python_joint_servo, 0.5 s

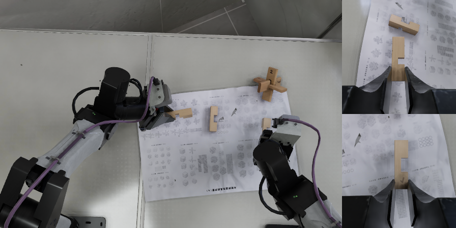R joints 37 67 24 -8 28 33, 246 -202 42, 73 -4 -68, -9 -99 -4, 19. L joints -22 102 49 10 54 23, 307 51 66, 11 -91 -41, -95 -21 23, 19. Camera 146 42 1028, 17 1 -99, 4 -100 0
right.servo_j([0.644, 1.165, 0.421, -0.140, 0.491, 0.582])
right.gripper.move(0.019)
left.servo_j([-0.379, 1.778, 0.848, 0.170, 0.934, 0.402])
left.gripper.move(0.019)

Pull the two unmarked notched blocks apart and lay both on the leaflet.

right.servo_j([0.642, 1.155, 0.419, -0.134, 0.485, 0.577])
right.gripper.move(0.000)
left.servo_j([-0.398, 1.789, 0.783, 0.353, 0.870, 0.587])
left.gripper.move(0.000)
